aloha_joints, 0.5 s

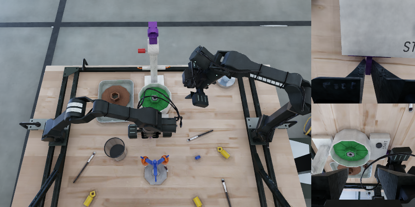R joints -26 89 83 -57 -13 -25, 131 -118 219, 0 50 -87, -100 -3 -1, 52. L joints -1 130 101 -62 -5 -93, 8 37 25, 9 0 -100, 4 -100 0, 8. Camera -294 4 1020, 42 1 -91, 0 -100 -1
[-0.013, 2.264, 1.760, -1.084, -0.089, -1.621, 0.10, -0.458, 1.559, 1.450, -0.997, -0.225, -0.445, 0.65]

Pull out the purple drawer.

[-0.063, 2.276, 1.780, -1.097, -0.088, -1.672, 0.00, -0.458, 1.559, 1.450, -0.997, -0.225, -0.445, 0.65]
